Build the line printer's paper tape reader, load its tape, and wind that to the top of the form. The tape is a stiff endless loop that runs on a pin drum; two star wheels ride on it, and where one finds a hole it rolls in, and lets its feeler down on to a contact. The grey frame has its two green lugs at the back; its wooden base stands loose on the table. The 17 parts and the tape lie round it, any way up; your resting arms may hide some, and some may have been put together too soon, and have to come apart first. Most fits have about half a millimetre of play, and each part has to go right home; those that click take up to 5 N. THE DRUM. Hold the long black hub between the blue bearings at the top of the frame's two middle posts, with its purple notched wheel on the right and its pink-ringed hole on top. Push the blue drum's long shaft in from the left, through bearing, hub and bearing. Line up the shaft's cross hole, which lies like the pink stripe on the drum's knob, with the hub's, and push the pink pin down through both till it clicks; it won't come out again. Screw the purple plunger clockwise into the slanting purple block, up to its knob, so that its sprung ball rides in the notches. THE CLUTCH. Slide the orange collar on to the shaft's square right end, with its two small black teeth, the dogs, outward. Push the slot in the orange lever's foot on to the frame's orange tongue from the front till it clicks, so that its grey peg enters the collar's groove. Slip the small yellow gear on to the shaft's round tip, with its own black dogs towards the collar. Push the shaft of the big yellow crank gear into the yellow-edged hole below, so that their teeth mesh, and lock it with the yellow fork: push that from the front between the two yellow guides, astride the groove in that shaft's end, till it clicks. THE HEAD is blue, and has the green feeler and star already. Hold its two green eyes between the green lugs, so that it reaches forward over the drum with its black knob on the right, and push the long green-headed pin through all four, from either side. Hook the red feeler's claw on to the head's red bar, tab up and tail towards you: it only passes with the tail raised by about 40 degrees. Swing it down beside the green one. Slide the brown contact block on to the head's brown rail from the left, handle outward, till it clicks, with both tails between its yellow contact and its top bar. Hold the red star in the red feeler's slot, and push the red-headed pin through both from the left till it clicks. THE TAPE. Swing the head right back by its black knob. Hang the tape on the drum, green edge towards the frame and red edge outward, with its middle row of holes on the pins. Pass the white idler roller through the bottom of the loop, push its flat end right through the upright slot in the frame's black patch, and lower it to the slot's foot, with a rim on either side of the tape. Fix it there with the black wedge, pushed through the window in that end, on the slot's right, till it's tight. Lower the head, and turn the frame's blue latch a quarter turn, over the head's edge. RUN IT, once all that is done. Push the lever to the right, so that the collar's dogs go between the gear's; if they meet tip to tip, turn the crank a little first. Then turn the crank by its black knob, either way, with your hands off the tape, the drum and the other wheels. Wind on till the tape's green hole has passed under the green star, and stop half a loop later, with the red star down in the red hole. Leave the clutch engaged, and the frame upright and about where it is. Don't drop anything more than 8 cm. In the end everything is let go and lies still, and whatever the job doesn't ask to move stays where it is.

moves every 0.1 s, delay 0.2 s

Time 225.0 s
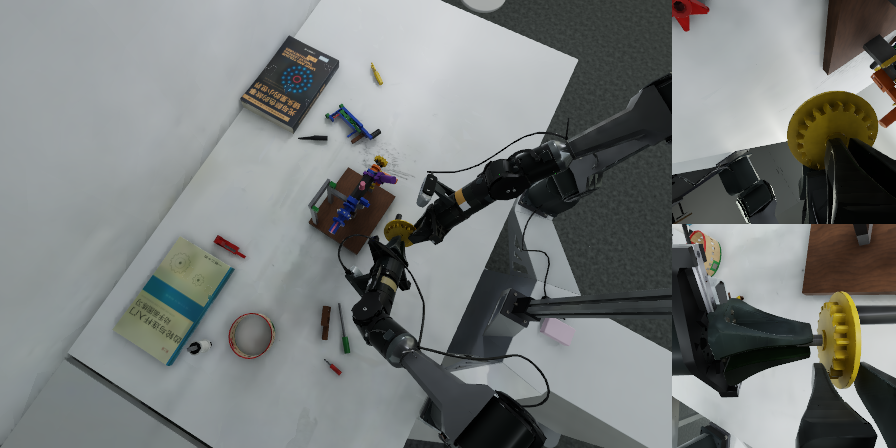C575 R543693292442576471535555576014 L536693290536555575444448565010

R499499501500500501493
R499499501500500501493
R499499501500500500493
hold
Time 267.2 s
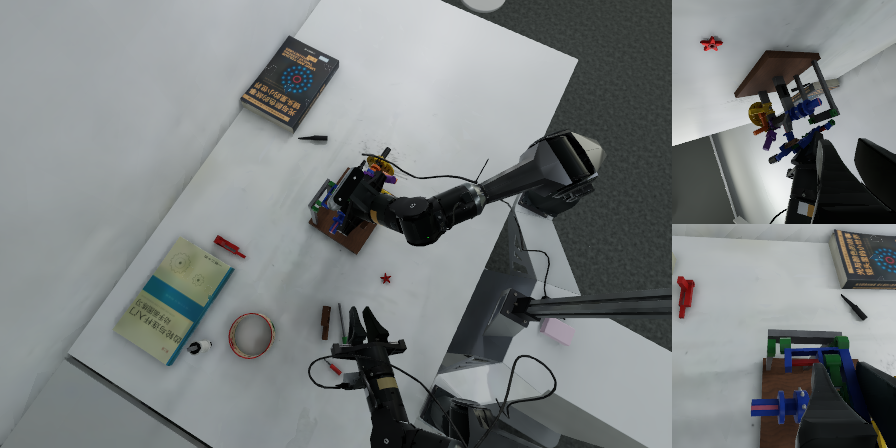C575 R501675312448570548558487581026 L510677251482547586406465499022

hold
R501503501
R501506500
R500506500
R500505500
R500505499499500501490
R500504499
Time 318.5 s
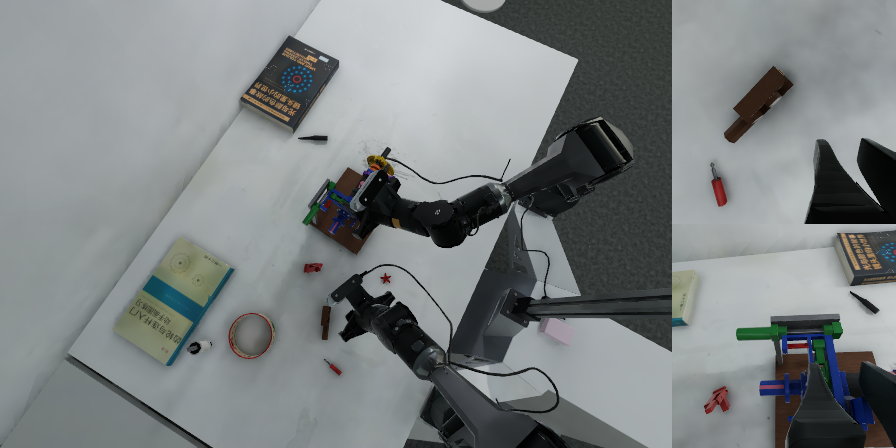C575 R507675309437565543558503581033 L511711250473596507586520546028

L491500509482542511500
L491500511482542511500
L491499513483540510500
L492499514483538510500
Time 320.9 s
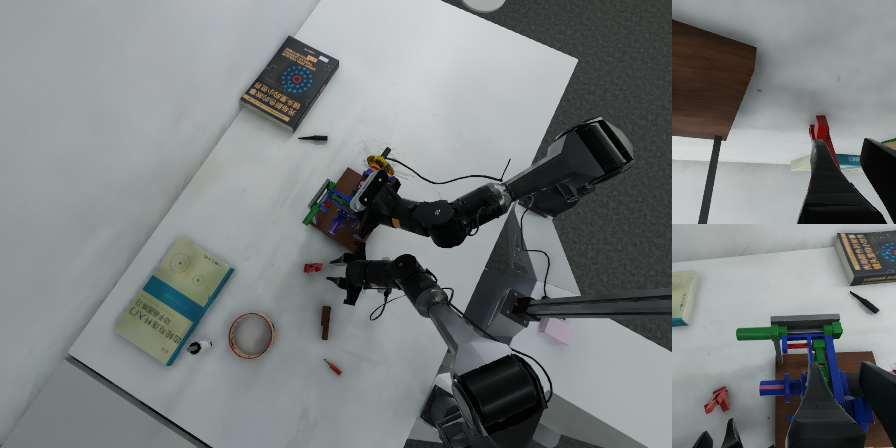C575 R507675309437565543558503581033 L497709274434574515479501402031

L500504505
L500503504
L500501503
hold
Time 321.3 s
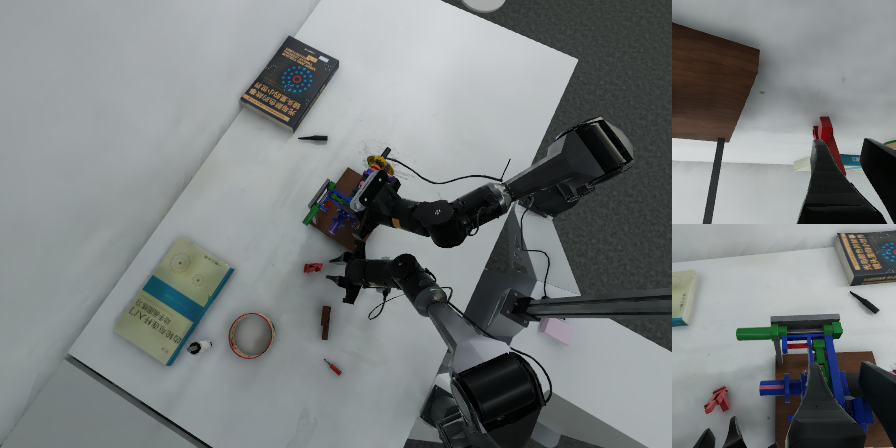C575 R507675309437565543558503581033 L497710275435574516478501402031

hold
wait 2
L495505500500498500500
L489509501500496500500
L485511501501495501500
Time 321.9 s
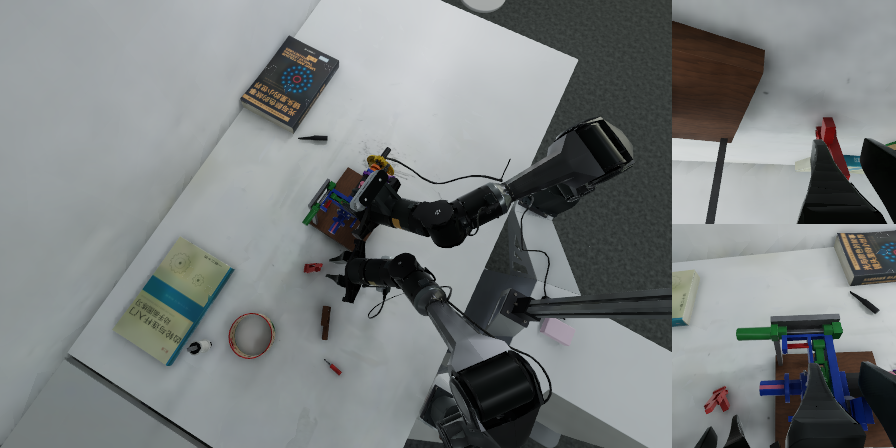C575 R507675309437565543558503581033 L496711275435574515479501402031

L485511500501495501500
L488508500501496501500
L491507501
L492506501
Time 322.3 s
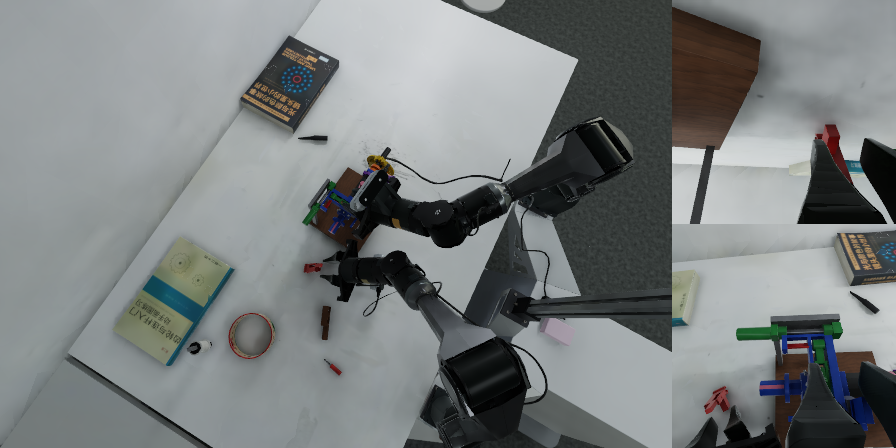C575 R507675309437565543558503581033 L491714275433574512484502401031

L493506501
L493506501
L495504501
L495504501
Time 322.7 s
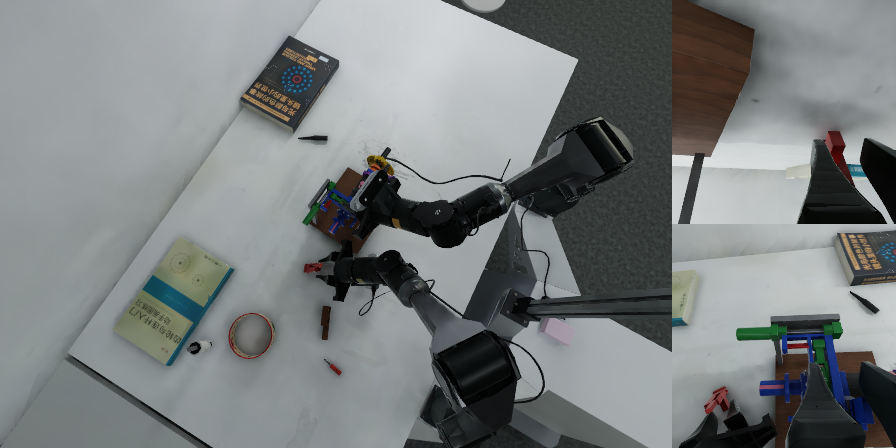C575 R507675309437565543558503581033 L489717276433574512484502401031

L495505501
L496504501
L498502500
hold
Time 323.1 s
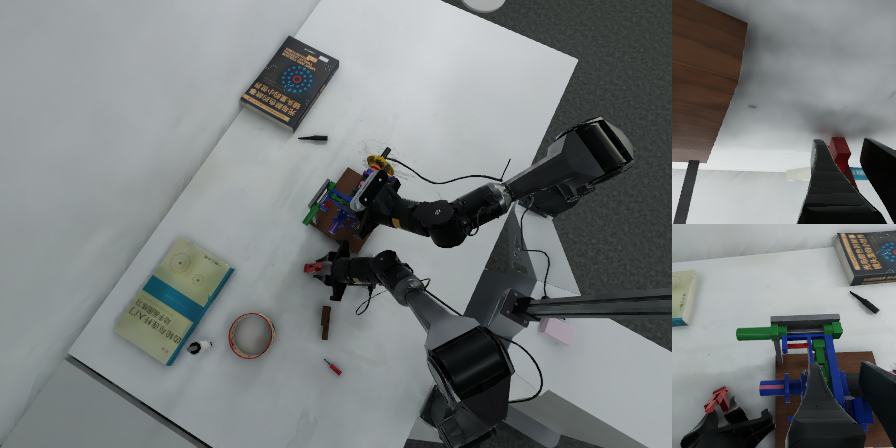C575 R507675309437565543558503581033 L488718276433573512484502401031

hold
hold
L500500500500500500469
L500500500500500500469
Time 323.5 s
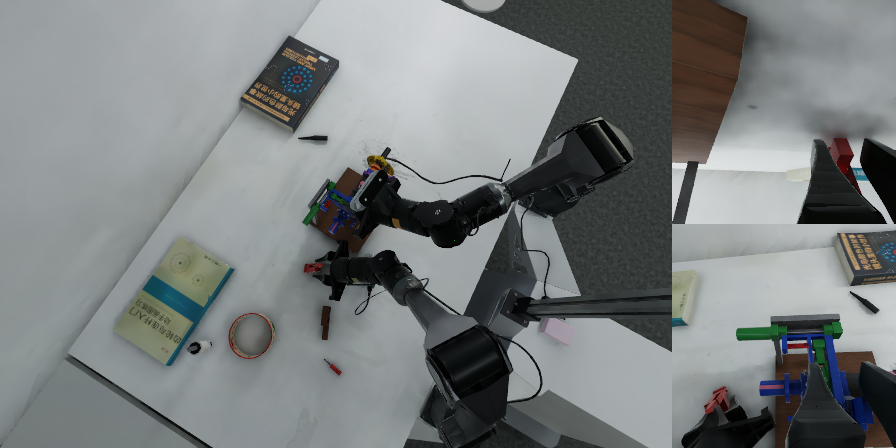C575 R507675309437565543558503581033 L488718276433573512484502401031

L500500500500500500483
L500500500500500500492
L500500500500500500492
L500500500500500500492
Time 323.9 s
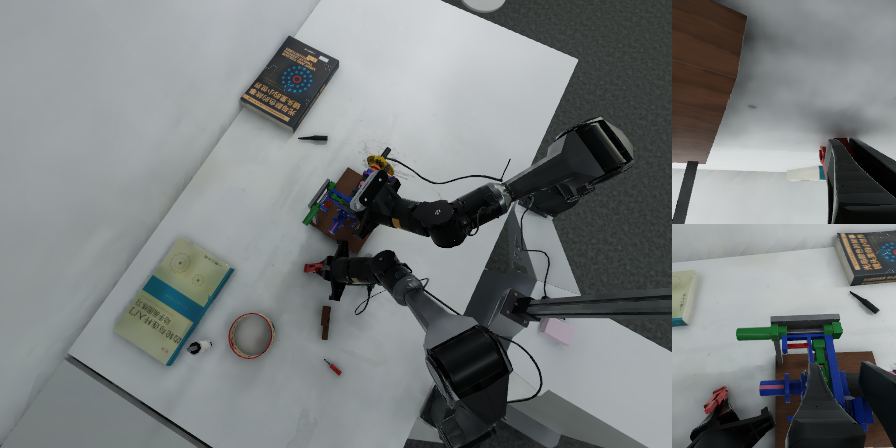C575 R507675309437565543558503581033 L488718276433573512484502401009

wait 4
R504495497 L500493499
R509489494 L500485499
R515482494499498498500 L496486496502496500492
R520478495498496496500 L493486494504493500492
R526470500496490492500 L490489491505490500492
R530464503495485490500 L489490490505490500492
R536455505493477490500 L486488487507487500492
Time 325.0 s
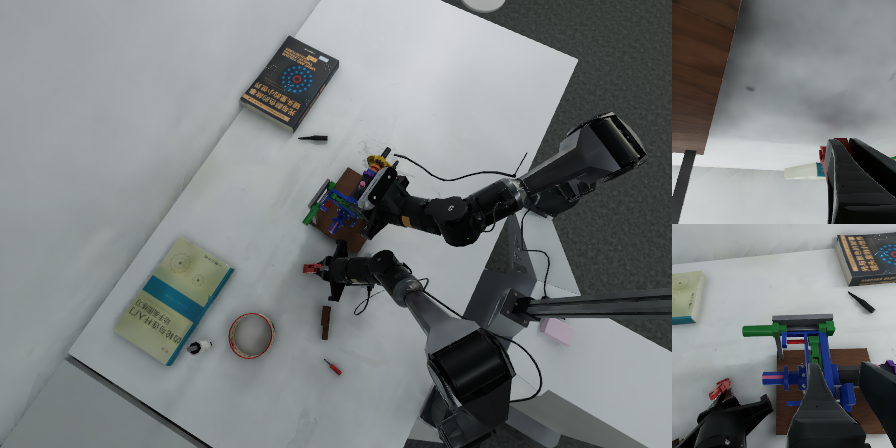C575 R513666306437568536553504585033 L486716275433574511488505401009

R540449508491472491500 L483487484508484501492
R548464519491469491500 L479485479512478501492
R554481529490468491500 L477483476514474501492
R555506537489473492500 L479480478517472501492
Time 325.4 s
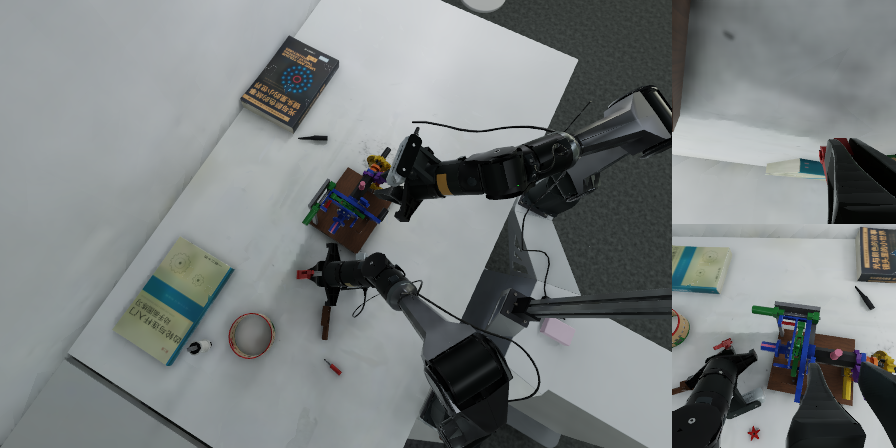C575 R525652310437576515532508594033 L482714271433574507502512401009

R552521538488479494500 L481479482518472501492
R550531537485486498500 L487480488517476501492
R548533536483492502500 L491481492515479501492
R547532536482500511500 L495484495513484501492
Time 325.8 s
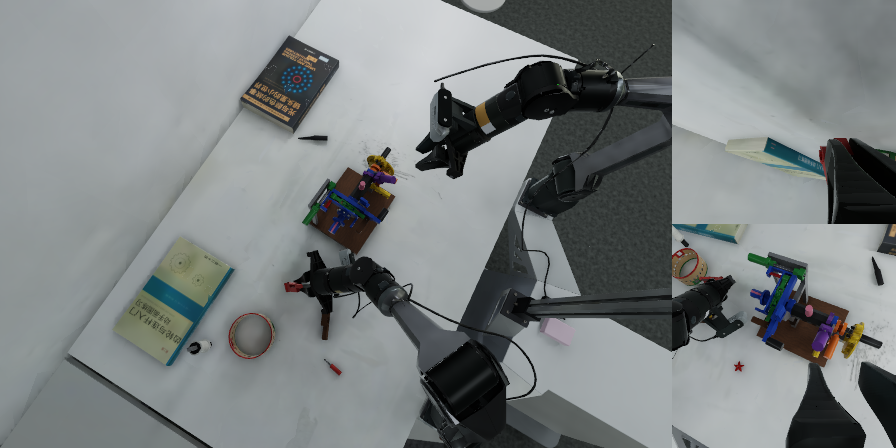C575 R544657325445583490511519598033 L476710266431573501529529409009

R546530537481506518500 L497485497511486501492
R538522536486513523500 L498487498509488501492
R529514535491517526500 L498487499509489501492
R520506530497517523500 L499487499509490500492
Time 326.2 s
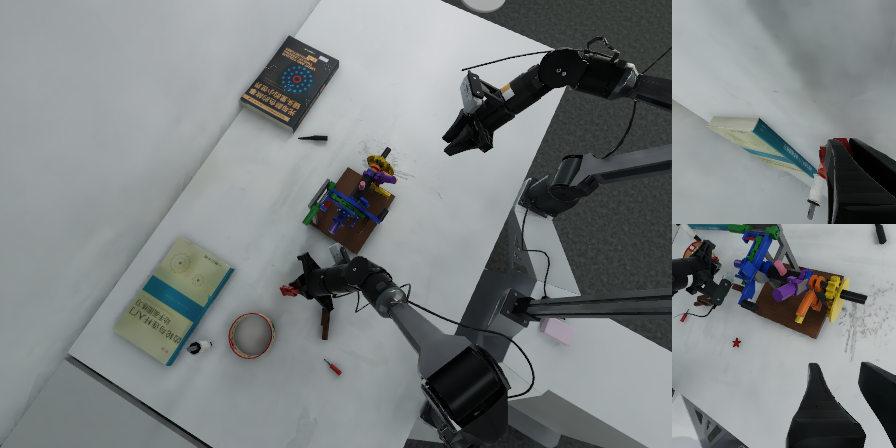C575 R562669338434572477513541590033 L474707265431572499542539418009

R515502527500516520500 L500487500509490500492
R511501514503509509500 L500486500509489500492
R510503501504502500500 L500486500510489500492
R515506494506499490500 L501483503513487500492
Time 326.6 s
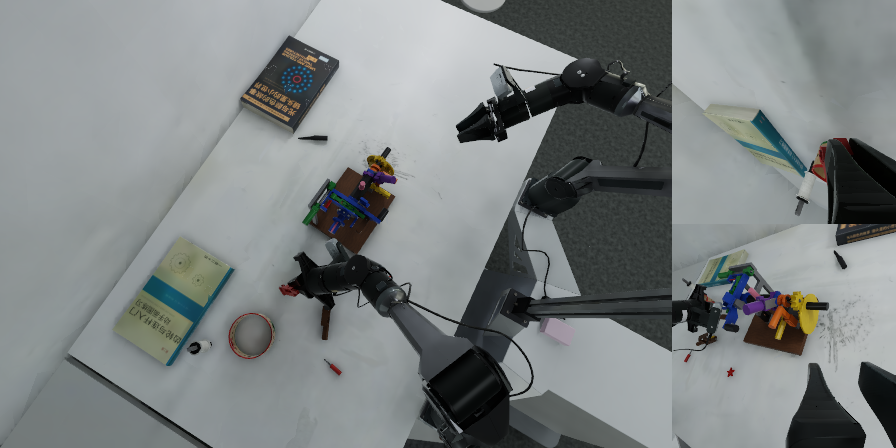C575 R569671346418556489520545587033 L474705266431573499550546427009

R521511492507498483500 L502481505515485500492
R529511498511501479500 L503480507516484500492
R535509506516504477500 L504481507516484499492
R536502516519508479500 L507481510517484499492
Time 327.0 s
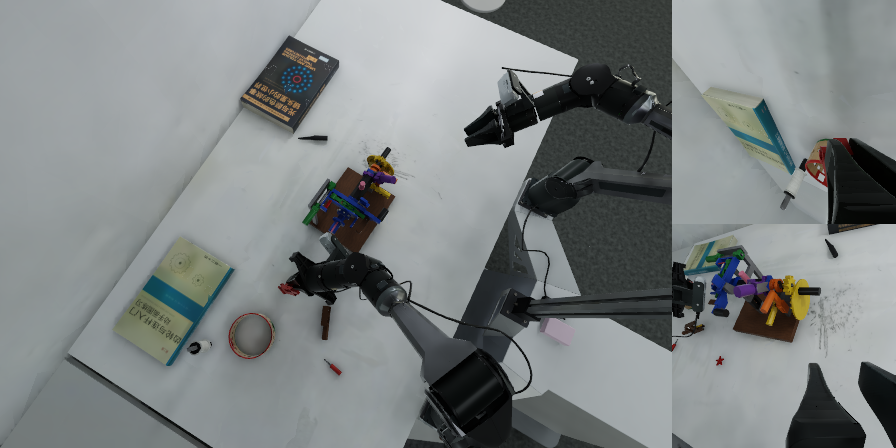C575 R575674343427568491524536590033 L474701267431573499558555440009

R534496523520510482500 L509480512519484498492
R528490527519511488500 L511478514520483497492
R522486526517511492500 L513477515521483497492
R512489518511507497500 L514478515521483496492
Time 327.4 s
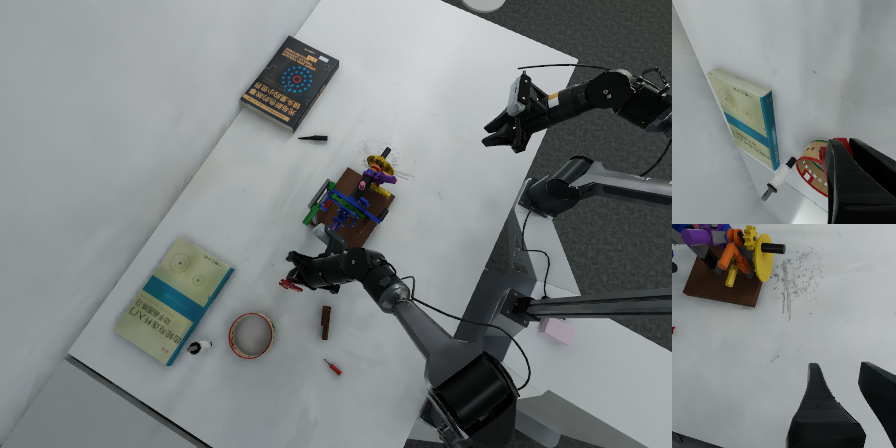C575 R588675348446583514537509592033 L475696272433574502569563465009

R504491511507504500500 L515479515520484496492
R499494506504502501500 L516478516520484495492
R497494505502501502500 L518477517521484495492
R497495505 L522473521525481492492
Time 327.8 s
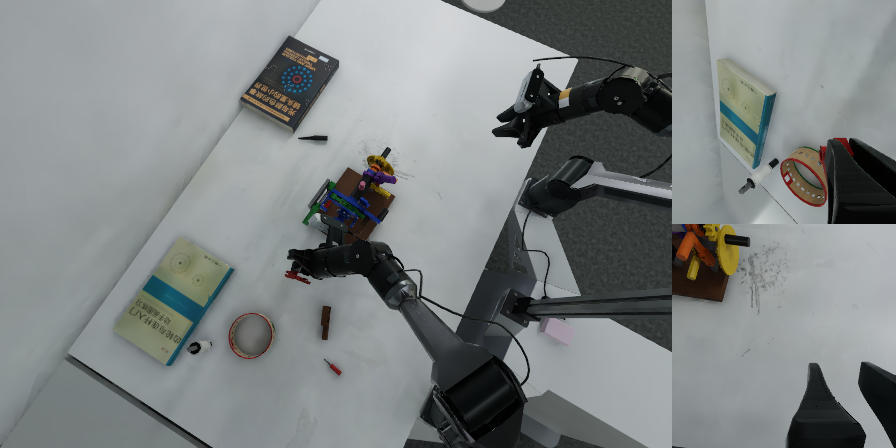C575 R590674351449584521541502591033 L479692276435576505575565487009

R496495505 L526470525529478490492
R496495503 L531467529533476487492
R497496502 L534465531534475486492
R498498501 L536466532534474483492
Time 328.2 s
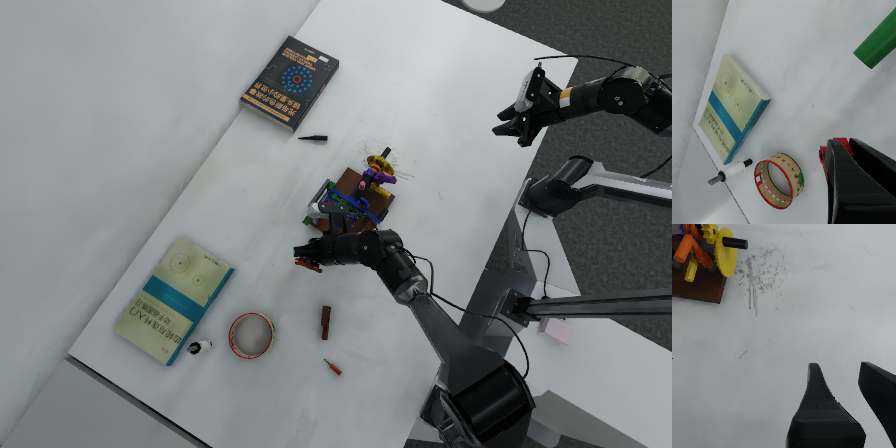C575 R590672352449583523542501591033 L486683285440579514579555528009

L537466533534474482492
L532472533532475482492
L527477533529475483492
L518486529524478485492
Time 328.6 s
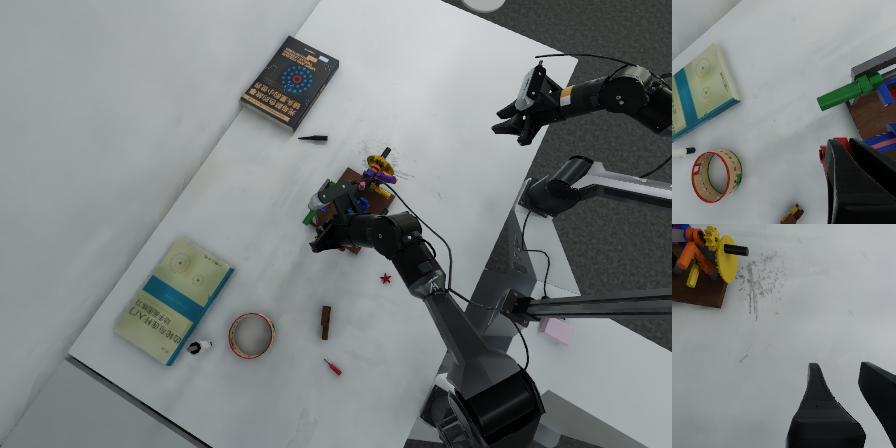C575 R590672352448582523542501591033 L495674296448581526572525565009

L512495527519480487492
L506504520512487491492
L503508515508492494492
L503505509504496496492
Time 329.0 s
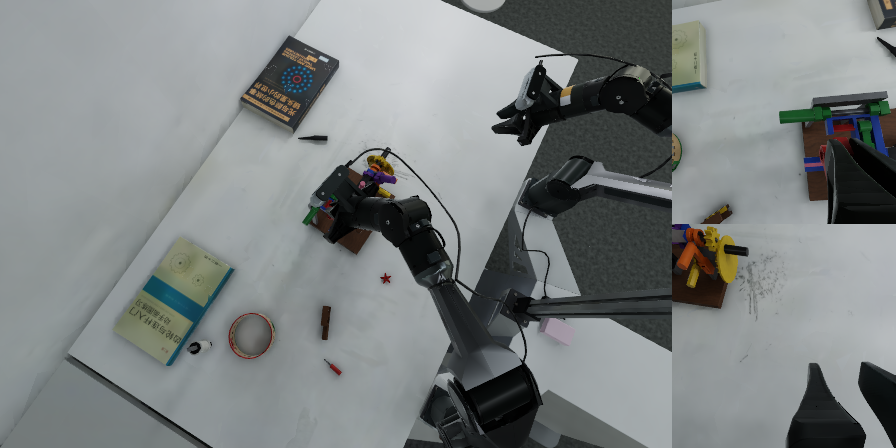C575 R590672352448582523542501591033 L498672303451581531559504581009

L503500507503499498492
L504496506503500499492
L504496504
L504496504
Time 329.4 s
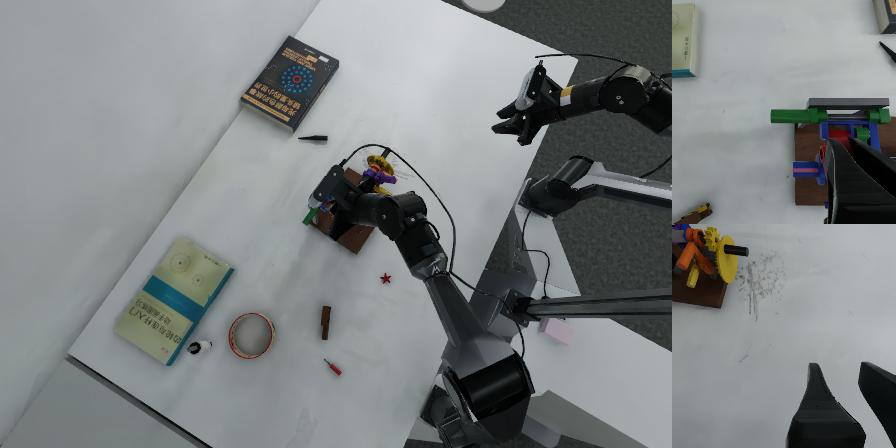C575 R590672352448582523542501591033 L497675304452582530556502583009

L504496504
L503496504
L503496503
L502497502
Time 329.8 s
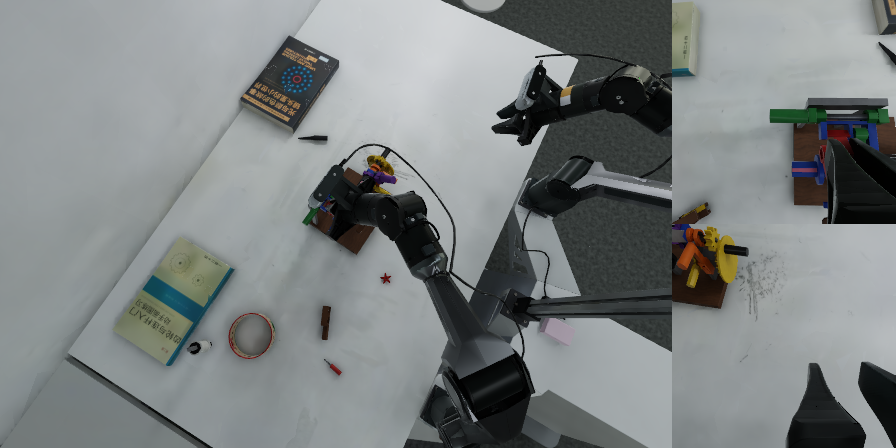C575 R590672352448582523542501591033 L498675305452582531556501583009

L501497501
L500498500
L500498500
L500498500
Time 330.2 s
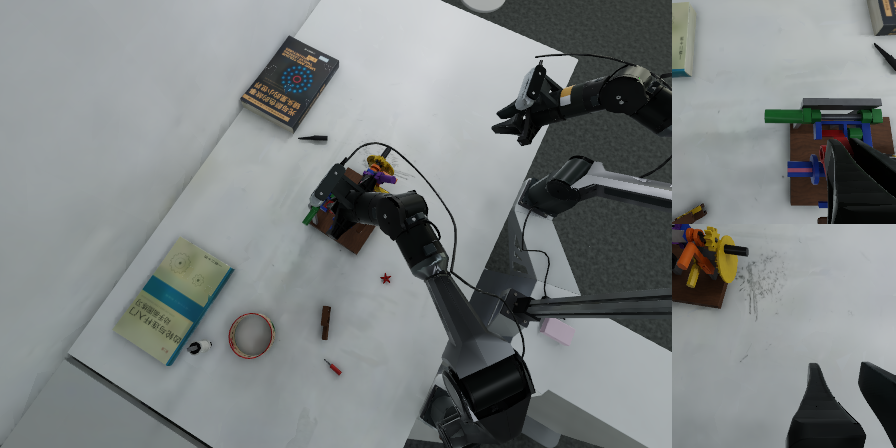C575 R590672352448582523542501591033 L498674306452582532556500583010

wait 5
L500503500
L499506501500500499492
L499506501
L499507500
L499509499
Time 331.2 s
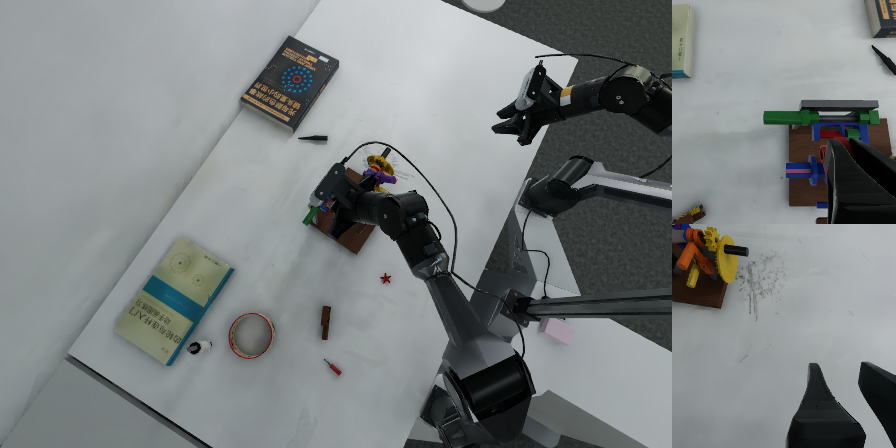C575 R590672352448582523542501591033 L498674306453582533556499583010

L498509498
L498508498
L498507498
L498507498
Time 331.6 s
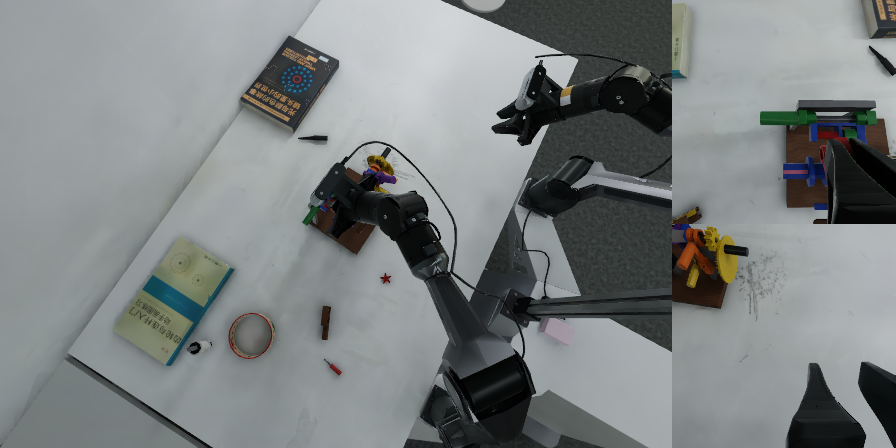C575 R590672352448582523542501591033 L499674306453581534556499583010

L499507499
L500506500
L501506502
L501505502
L501504502
L501503502
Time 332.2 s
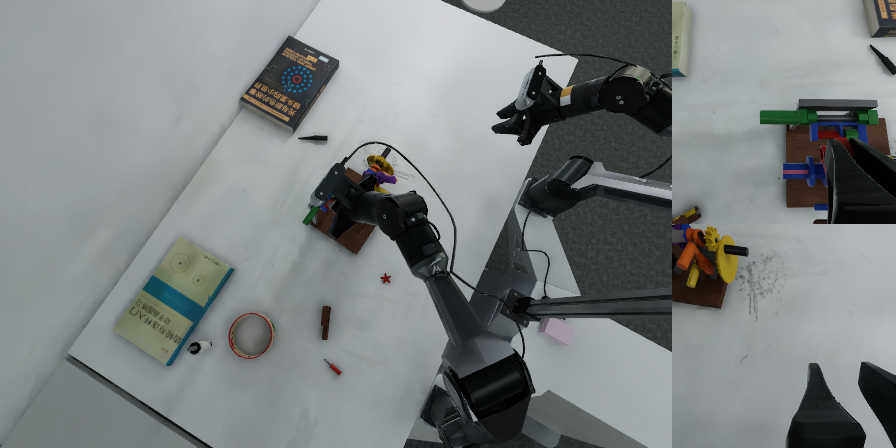C575 R590672352448582523542501591033 L499675306453582533556498583010

L501503502
L501503501
L501503501
L501503500
L501503500
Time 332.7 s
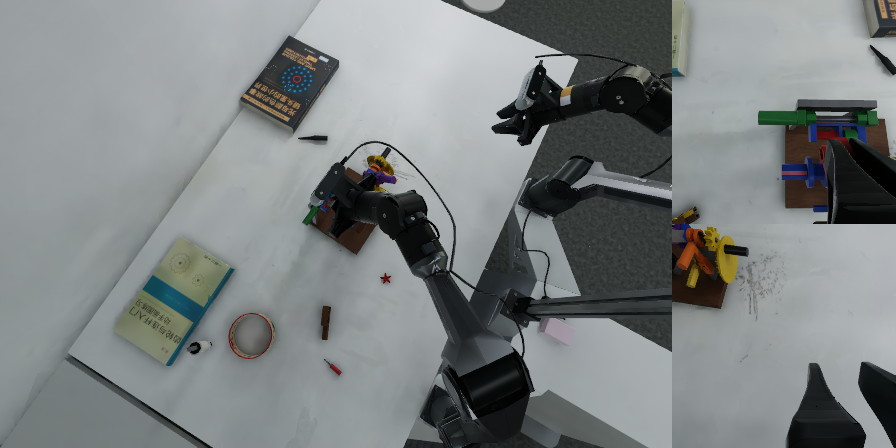C575 R590672352448582523542501591033 L499675307453582534556498583010

L501502499
L500502499
L500502499
L500502499
L500502498
L500502499
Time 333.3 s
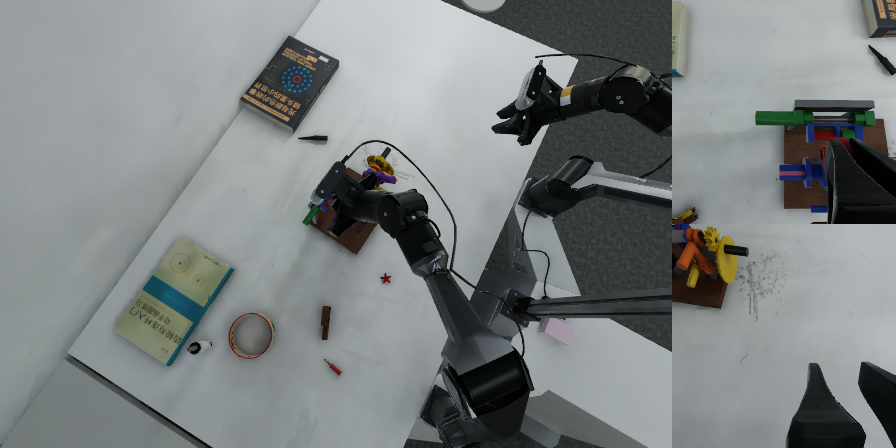C575 R590672352448582523542501591033 L499675307453582533556498583010

L500502499
L500502499
L500502499
L500502499
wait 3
L500500498498500499492
L499499496
L498499495
L496500493
L496501494
L498503495
